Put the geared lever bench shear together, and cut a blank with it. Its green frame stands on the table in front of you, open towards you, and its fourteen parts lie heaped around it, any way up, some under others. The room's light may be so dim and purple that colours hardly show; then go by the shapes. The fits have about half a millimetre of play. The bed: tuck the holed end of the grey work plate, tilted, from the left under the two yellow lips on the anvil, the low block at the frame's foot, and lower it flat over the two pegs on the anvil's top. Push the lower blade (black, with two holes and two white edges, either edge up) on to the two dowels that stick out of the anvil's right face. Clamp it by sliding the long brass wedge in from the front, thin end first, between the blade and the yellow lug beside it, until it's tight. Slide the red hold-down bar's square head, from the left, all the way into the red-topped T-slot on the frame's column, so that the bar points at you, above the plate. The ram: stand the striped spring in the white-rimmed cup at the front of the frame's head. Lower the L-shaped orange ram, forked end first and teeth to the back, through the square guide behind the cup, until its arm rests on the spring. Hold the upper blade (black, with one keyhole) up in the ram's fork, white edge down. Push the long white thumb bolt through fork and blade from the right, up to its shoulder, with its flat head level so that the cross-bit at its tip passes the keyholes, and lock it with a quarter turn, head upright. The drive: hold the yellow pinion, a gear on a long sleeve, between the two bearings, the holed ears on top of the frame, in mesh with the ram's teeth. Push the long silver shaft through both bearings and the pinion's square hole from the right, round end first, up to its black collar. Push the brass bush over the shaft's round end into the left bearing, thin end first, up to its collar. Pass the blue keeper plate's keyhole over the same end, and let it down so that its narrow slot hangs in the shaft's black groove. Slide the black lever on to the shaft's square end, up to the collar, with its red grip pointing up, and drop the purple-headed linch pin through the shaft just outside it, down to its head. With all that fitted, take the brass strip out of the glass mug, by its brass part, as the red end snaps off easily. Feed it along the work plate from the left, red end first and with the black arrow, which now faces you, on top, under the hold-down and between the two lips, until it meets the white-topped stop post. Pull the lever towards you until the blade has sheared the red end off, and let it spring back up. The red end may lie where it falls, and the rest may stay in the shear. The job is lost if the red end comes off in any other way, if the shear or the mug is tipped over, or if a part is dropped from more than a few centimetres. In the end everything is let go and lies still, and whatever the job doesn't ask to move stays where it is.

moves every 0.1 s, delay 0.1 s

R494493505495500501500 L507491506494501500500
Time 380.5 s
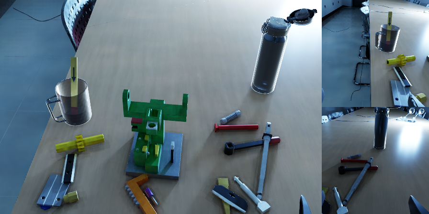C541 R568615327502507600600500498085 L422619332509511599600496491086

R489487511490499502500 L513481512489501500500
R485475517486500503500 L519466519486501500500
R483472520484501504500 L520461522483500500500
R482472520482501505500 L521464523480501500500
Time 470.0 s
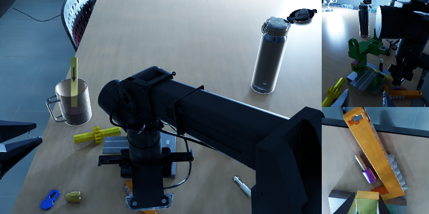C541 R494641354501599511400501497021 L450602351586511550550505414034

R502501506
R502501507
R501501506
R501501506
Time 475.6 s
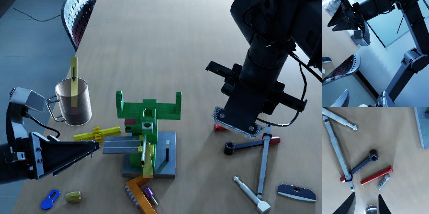C541 R542608370495597524418482555021 L479590332598489519504425434034

R523500519505520508500
R516505520505520509500
R513509520505520509500
R508514522506520510500
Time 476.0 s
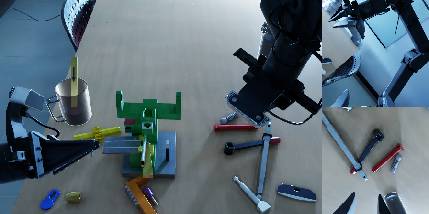C541 R551610376495595531436473572021 L479590333597488519504425434034

R505516523506520510500
R500520524507521510500
R496524525507521510500
R492528525506520510500
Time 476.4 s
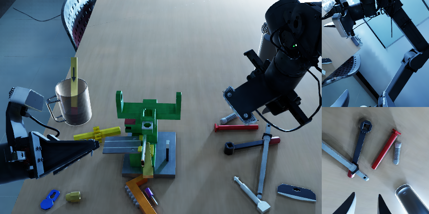C541 R552616382494592538456464582021 L479590333597488519504425434034

R489530526507519509500
R492524519504514507500
R491521517504511506500
R490521516504511506500
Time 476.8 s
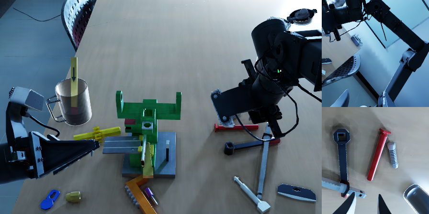C541 R550626389495589545478455587021 L479590333597488519504425434034

R488524515504510505500
R489520512503508505500
R494512510503506504500
R495510508502505503500
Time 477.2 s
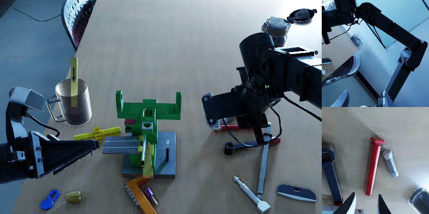C541 R547633393495588547488453587021 L479590333597488519504425434034

R494510507502504502500
R493511506501503502500
R494510506501502502500
R495509506501503502500
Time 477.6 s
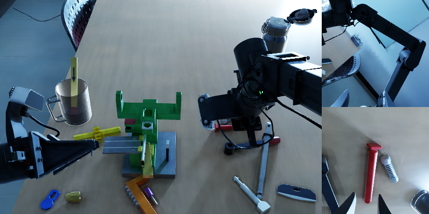C541 R545636394496587548492451587021 L479590333597488519504425434034

R495508506502503502500
R494509505502503502500
R496508504
R497505503
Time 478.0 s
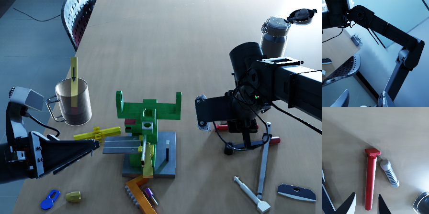C541 R543638395496587550495450587021 L479590333597488519504425434034

R498503503
R498502503
R498502503
R499502503
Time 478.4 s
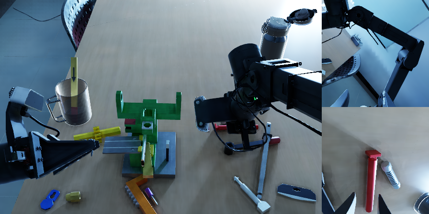C541 R543639395496587550496450587021 L479590333597488519504425434034

R499501502
hold
hold
hold
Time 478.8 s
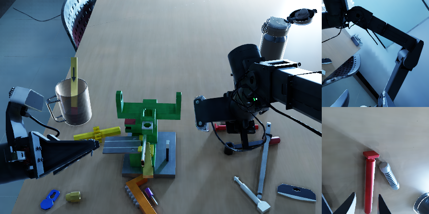C541 R543639396496586550496449586021 L479590333597488519504425434034

hold
R499509505
R498515509499501500500
R499514508
R499509507
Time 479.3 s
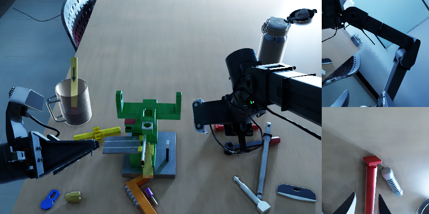C541 R543644398496587549497451587021 L479590333597488519504425434034

R499506508
R499507507
R500506506
R500502504
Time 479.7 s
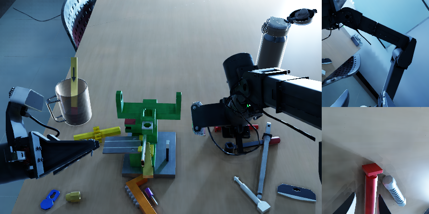C541 R542647400496587549497451587021 L479590333597488519504425434034

R501501504
R501503505501501499500
R501505505
R501505505
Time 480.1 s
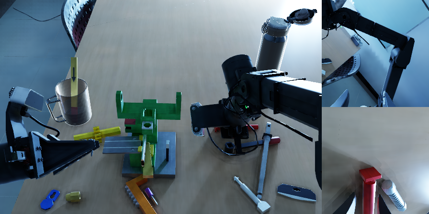C541 R542649401497587549497451587021 L479590333597488519504425434034

R501501503501500500479
R501500501500500500479
R501500500500500500488
R501500500500500500488
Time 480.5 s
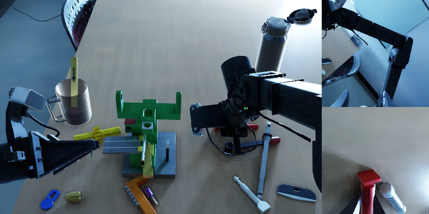C541 R542649402497586550497450586012 L479590333597488519504425434034

R501500500500500499488
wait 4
R501488499 L500500500500500500492
R501476499 L500500500500500500492
R498470496498500503490 L500500500500500500495
R495468493498500507490
R492476487496501511490
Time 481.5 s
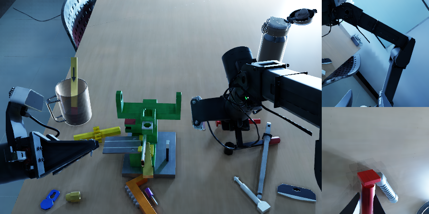C541 R542642401496587548498452587012 L479590333597488519504425434027

R491483485495502512490
R491485485494502513490
R490485485494502513490
R489484484494502513490
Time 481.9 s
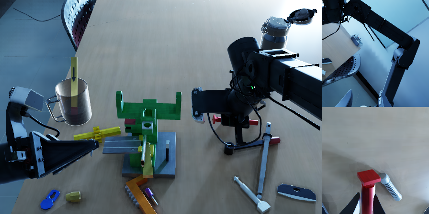C541 R539638396484590542506459591012 L479590333597488519504425434027

R489483485495502513490
R488483485495502514490
R488484484494502514490
R488486483493502514490
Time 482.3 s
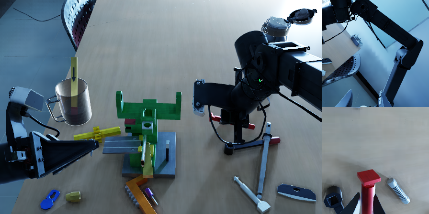C541 R536633391474589538513465593012 L479590333597488519504425434027

R488486482493501514490
R488485482493501514490
R487484482493502515490
R485482479492502517490
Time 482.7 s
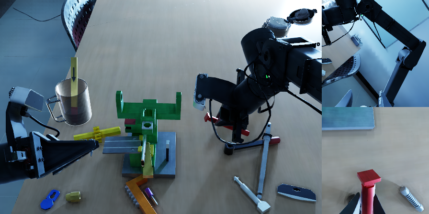C541 R532629385460586531521476595012 L479590333597488519504425434027

R483480477491502519490
R481478476490502520490
R480478476490503521490
R482479477491502519490
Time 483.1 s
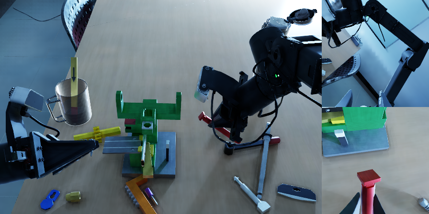C541 R526623377443579523529493596012 L479590333597488519504425434027

R483479480492502518490
R484480483493502517490
R484481483493502517490
R484480483493501517490
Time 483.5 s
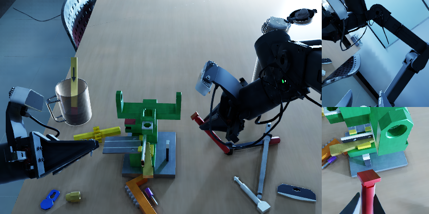C541 R521618371430569519532507594012 L479590333597488519504425434027

R483479483493501517490
R481477480492502519490
R479476478491502521490
R478474478491501522490
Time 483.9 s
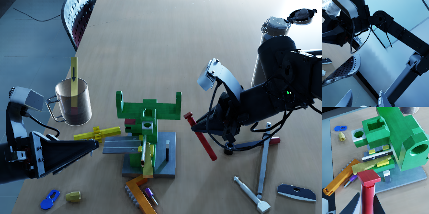C541 R515613364418555516533523592012 L479590333597488519504425434027

R478473478491501522490
R478473478491502522490
R477472478491502522490
R478471479491501522490
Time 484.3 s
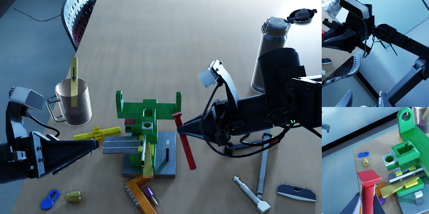C541 R507606356407535515529541586012 L479590333597488519504425434027

R478471479491501522490
R479471479491501522490
R479471479491501522490
R480470479491501522490
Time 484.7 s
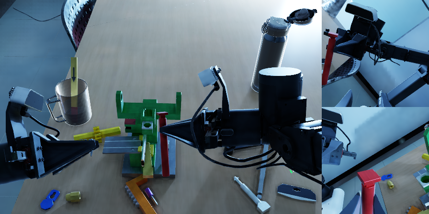C541 R499599349402512515519558579012 L479590333597488519504425434027

R481471481492502520490
R488477488495502514490
R491482491496502511490
R491486492496502510490
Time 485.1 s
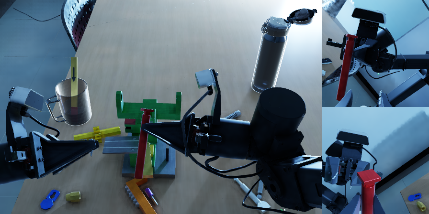C541 R493592343402494517509567574012 L479590333597488519504425434027

R491487491496501510490
R493489493497502509490
R496491495498502507490
R496492496499501506490
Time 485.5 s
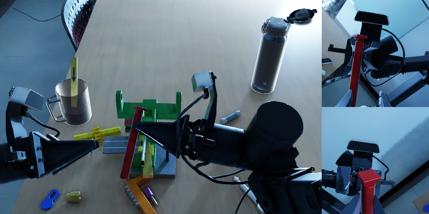C541 R490589340403486518503571570012 L479590333597488519504425434027

R496493497499501505490
R495493496498501505490
R495493496498501505490
R496493496498501506490
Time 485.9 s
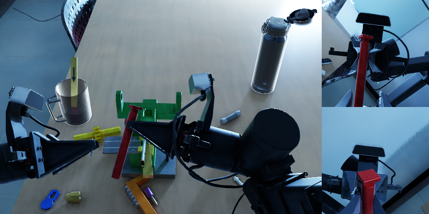C541 R488587339404481519499573568012 L479590333597488519504425434027

R498495497499501504490
R500496499
R501497500
R501497499
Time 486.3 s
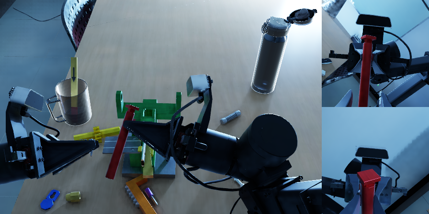C541 R488586338404479520498575567012 L479590333597488519504425434027

R501497499
R501497499
R500497499
R500498499
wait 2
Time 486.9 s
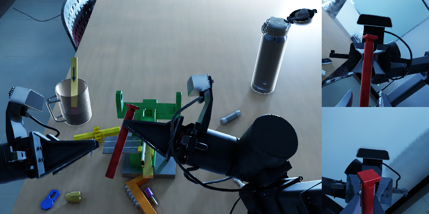C541 R488586338405478521498574567012 L479590333597488519504425434027

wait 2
L508499502501500499500
L515498505502499499500
L514499505
L511499504
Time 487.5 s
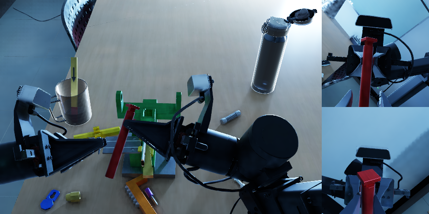C541 R488586338405478521497574567012 L483589334597487519503426433027

L511500503
L510501503
L508502503
L508502503
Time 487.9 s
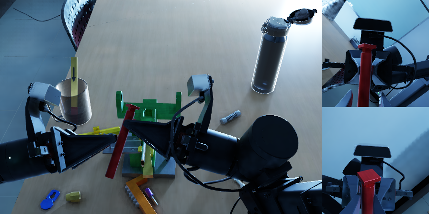C541 R488586338405478521497574567012 L486589334597486520503427432027

L508501503
L508501503
L506502502
L503503501500500500473
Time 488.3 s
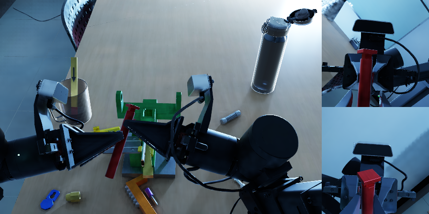C541 R488586338405478521497574567012 L489588335597486520504427432027

L501502500500500500473
L500501500501500500486
L500501500500500500489
L500501500500500500489
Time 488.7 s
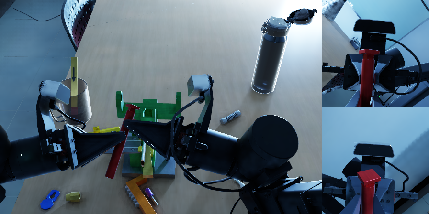C541 R488586338405478521497574567012 L489589335597486520504427432012

L500501500500500500489
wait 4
R500500500500500500514
R500500500500500500512
R500500500500500500509
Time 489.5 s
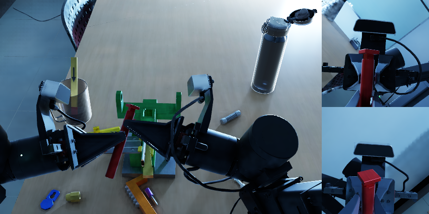C541 R488586338405478521497574567022 L489589335597486520504427432012

hold
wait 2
R507502499
R514504498
R523506496
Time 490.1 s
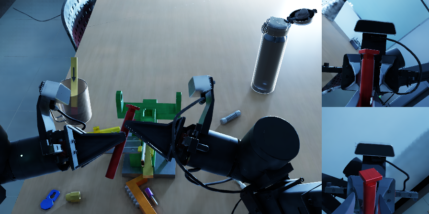C541 R490586338405478521498574567023 L489589335597486520504427432012

R529507494
R523504494502502496500
R514501496504504492500
R509503499505508487500 L495508508497497504490
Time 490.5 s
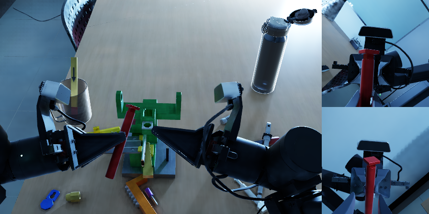C541 R499586336405480523502572570023 L489589335597486520504427432012

R509509501504511484500 L490516516493494507490
R509510502504511484500 L484523523491492509490
R509511503503510486500 L481524524490492510490
R507510503503509488500 L481522521492493509490
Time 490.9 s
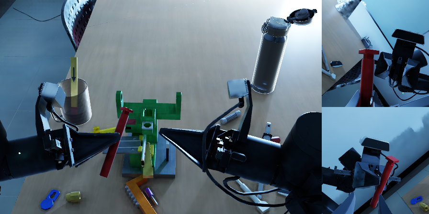C541 R502587335406493533520566572023 L485595341596497528515422440012

R507507503504509488500 L480522520492493509490
R507505502504508488500 L479522521492493509490
R507505501503508489500 L479522521491493509490
R507506500503508488500 L479525521491493510490
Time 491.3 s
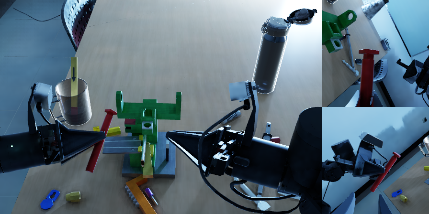C541 R505589336410505544539558572023 L476605351592513538532418453012

R507505500504508488500 L479525521491493510490
R507504501504507488500 L480524520491493509490
R508505501504508488500 L483525521491493509490
R509505500504509487500 L485526523490492510490
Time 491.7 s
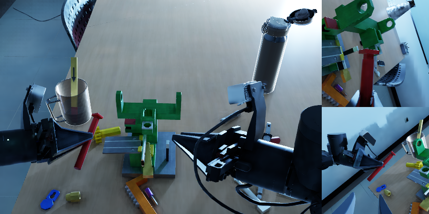C541 R508590335417515554554548570023 L469614359585529544546418466012

R507504500503508489500 L489522519491493509490
R508504501504508488500 L496523519491493509490
R509504500504509487500 L502526522490492510490
R507503500504507489500 L503521517492494508490
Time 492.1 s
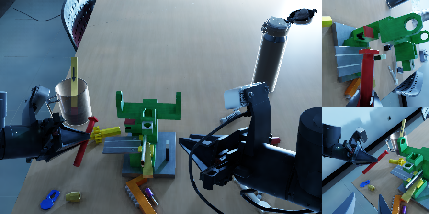C541 R511590335426523563567535565023 L467624367575545548559421481012

R508503501504508489500 L507518514492494507490
R508503500504508488500 L512515514493495506490
R508502500503507489500 L512513512494496505490
R508502501503508489500 L510510509495496504490
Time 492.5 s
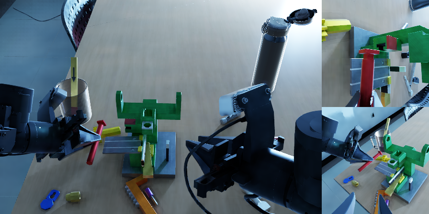C541 R514591335436529571577523560023 L470630372568555548567426491012

R508503500504508488500 L510507507496496503490
R508502500504507489500 L510506505497497502490
R506502501502505492500 L508504503497499500490
R504501501501504495500 L508501502
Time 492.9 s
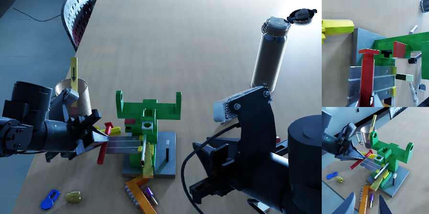C541 R517591335446533578584511553023 L473633374564560549570428496012

R503501500501503496500 L509500501
R502501500501502496500 L509500500499499500490
R502500500501502496500 L508500501
R502500501501502496500 L508499501
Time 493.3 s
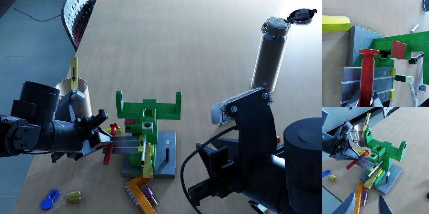C541 R518592334451534580586506550023 L476633374563561548570429497012

L505499501
L503499501
L501498502
L501497502
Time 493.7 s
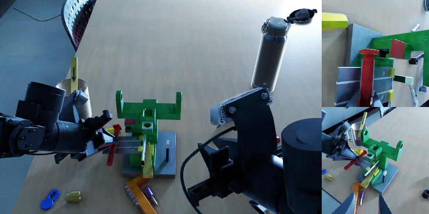C541 R518591335452534581587504549023 L477634374563561548570429498012

L501497502
L501497502
L501498501
hold
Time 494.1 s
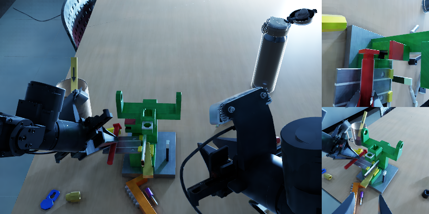C541 R518592335453535581587504549023 L477633375563560548570428498012

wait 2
L503500500501500500490
L505501500503500501490
L506501499
L505502499
L503503499
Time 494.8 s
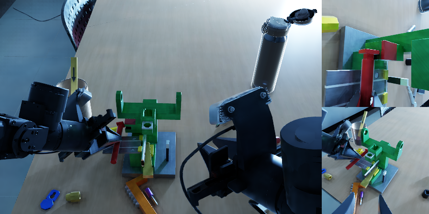C541 R518592335453535581587504549023 L479633375564559550570428495012

L502504500
L501504500
L500504500499499503490
L500502500500499508490
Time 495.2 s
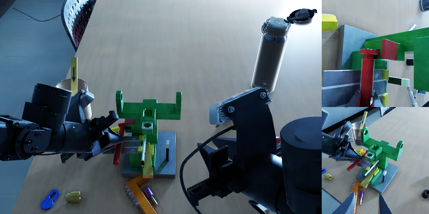C541 R518592335452535581587504549023 L480634375563560550570429496012

L500502499500499514490
L500502499501500518490
L500502499501500520490
L501501499501500516490
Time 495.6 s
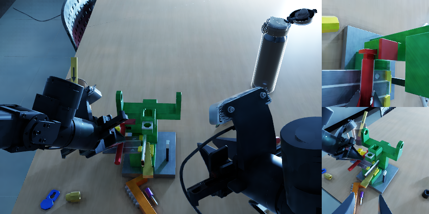C541 R518592335452535581587504550023 L481634375551570550582443496012

L500501499500500511490
L499501499500500506490
L499501499500500503490
hold
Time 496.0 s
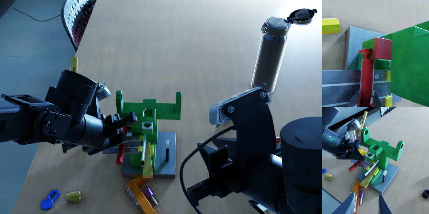C541 R518592335452535581587504550023 L482633375545573550586450495012

L498501499
L498501499
hold
hold
hold
